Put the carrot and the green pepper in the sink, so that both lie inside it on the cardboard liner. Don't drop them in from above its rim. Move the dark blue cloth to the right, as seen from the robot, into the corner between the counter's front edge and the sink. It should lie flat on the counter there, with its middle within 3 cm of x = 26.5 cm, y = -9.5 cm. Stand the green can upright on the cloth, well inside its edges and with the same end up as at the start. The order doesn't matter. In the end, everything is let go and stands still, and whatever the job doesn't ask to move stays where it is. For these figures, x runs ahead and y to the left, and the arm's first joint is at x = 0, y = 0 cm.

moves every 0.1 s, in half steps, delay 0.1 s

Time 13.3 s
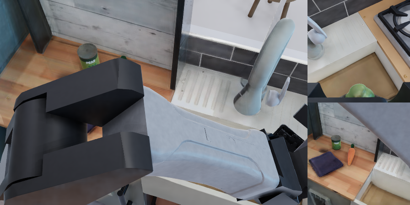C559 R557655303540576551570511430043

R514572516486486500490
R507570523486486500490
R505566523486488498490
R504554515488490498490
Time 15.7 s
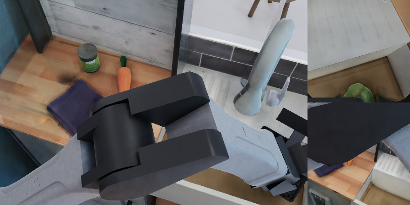C559 R562677310533582547581501441066

R494504499
R494504499
R494504499
R494504499
R494504499
R494504499
hold
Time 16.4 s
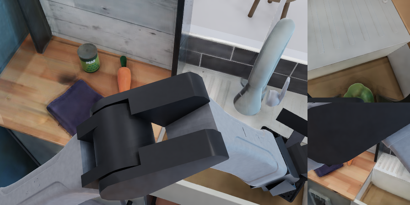C559 R562677310533582547581501441066

hold
hold
hold
R498470490504506501500
R493440479508512501500
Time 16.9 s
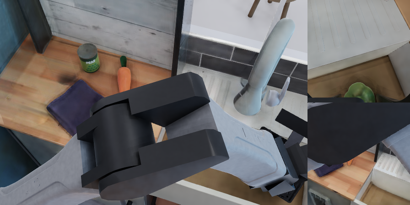C559 R561678309532582547581502441066

R491398464516518502500
R498348457523526497500
R521358465520522489500
R496364471520524487500
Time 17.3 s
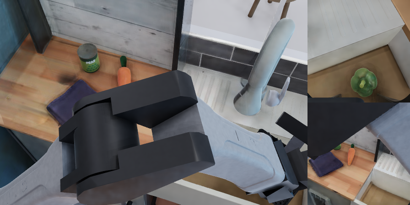C559 R557669305531582547576508436066

R453384477522524491500
R421408484519522493500
R429420489516520488500
R430434496514518488500
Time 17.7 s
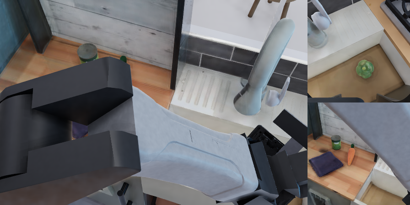C559 R548656301540577549570509429066

R452452497511514492500
R449458504509510493500
R444458512505504491500
R427456515503502490500
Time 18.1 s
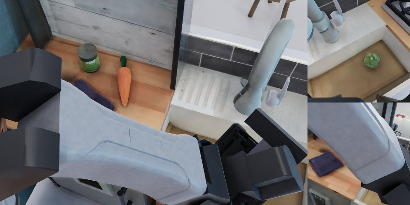C559 R537652301545574550566510426066

R455458514504502488500
R457460518501496490500
R448464521498490490500
R431466528496482489500
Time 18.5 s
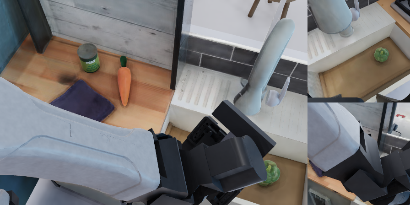C559 R526649303545573551568509427066

R452468521498486490500
R454472521496486489500
R447476528495484491500
R432476538493478491500
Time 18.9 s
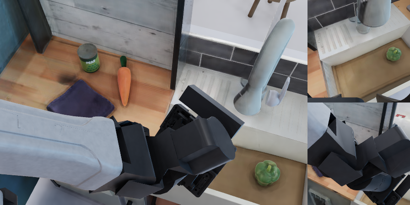C559 R516647308542573554575506434066

R456476526496486489500
R461478531500480490500
R456482540501474492500
R460484538501474494500
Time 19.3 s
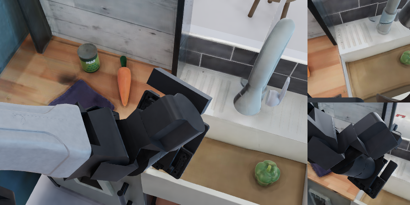C559 R507645315537573557582503443066

R458484548505470495500
R459484561507464493500
R463484555507468495500
R463486559509466495500
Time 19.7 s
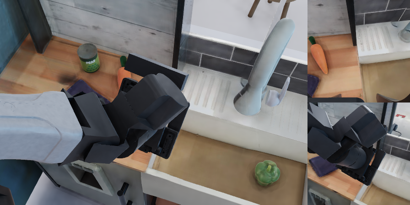C559 R500645323527573563591502458066

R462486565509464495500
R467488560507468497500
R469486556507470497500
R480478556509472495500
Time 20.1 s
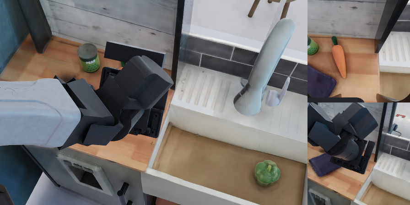C559 R492647331515573567597503475066

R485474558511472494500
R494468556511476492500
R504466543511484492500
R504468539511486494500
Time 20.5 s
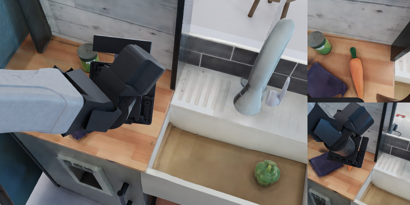C559 R487648336506573569599504488066

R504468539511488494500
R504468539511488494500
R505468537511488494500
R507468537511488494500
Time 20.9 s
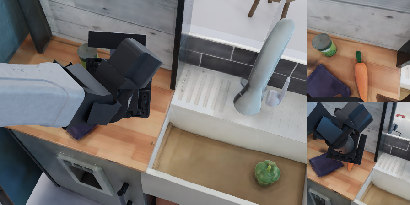C559 R485648339502572569600504493066

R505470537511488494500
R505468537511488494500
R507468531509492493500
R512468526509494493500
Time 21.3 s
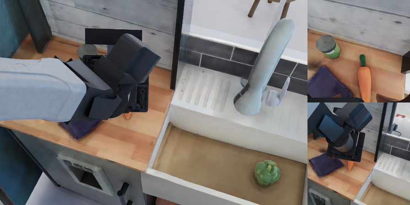C559 R484648342499571570600504498066

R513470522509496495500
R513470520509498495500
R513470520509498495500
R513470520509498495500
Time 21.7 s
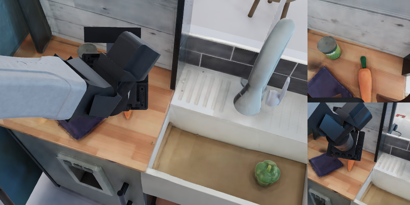C559 R484647342498571570600503499066

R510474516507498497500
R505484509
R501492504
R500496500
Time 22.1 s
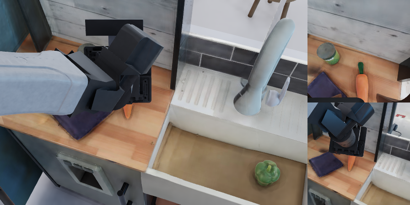C559 R486645345499569572600502500066

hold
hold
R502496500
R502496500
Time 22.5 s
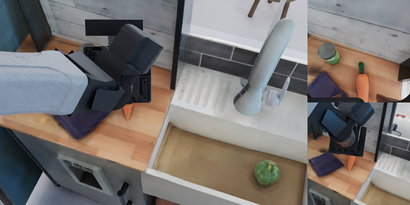C559 R485645345498569572600502500066

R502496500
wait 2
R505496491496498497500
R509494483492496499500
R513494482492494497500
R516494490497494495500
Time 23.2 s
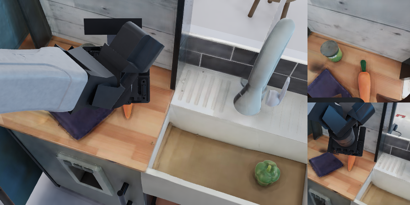C559 R484644343496571570600503502066

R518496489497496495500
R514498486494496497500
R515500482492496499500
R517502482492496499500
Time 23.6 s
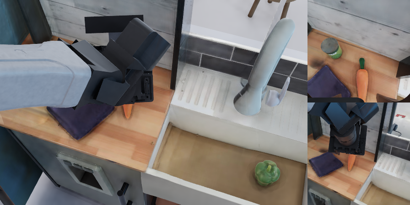C559 R486642342495573568600502506066

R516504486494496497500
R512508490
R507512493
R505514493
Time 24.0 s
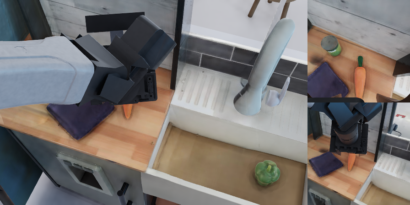C559 R487641340494575566600500508066

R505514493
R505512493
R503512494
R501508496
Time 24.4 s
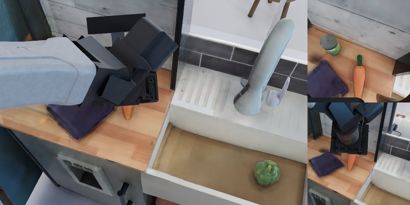C559 R488642340494575566600500508066

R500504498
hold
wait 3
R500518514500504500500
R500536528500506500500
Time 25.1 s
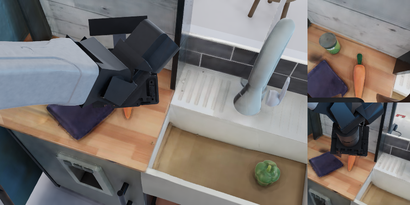C559 R488642340494575566600501508066

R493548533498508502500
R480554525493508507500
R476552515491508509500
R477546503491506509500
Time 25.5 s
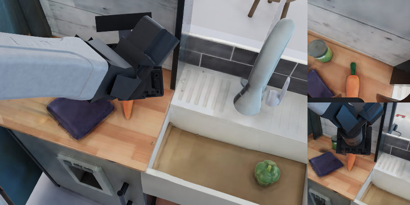C559 R491647347497573568600498506066

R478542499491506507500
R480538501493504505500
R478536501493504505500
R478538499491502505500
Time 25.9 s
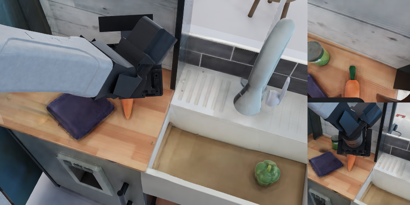C559 R491650349498573568600499504066

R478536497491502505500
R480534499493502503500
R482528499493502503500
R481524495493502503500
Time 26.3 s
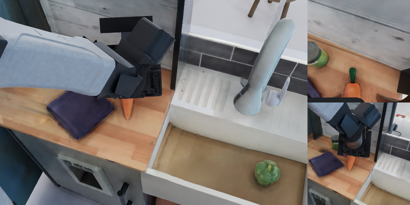C559 R490653351498574567600500504066

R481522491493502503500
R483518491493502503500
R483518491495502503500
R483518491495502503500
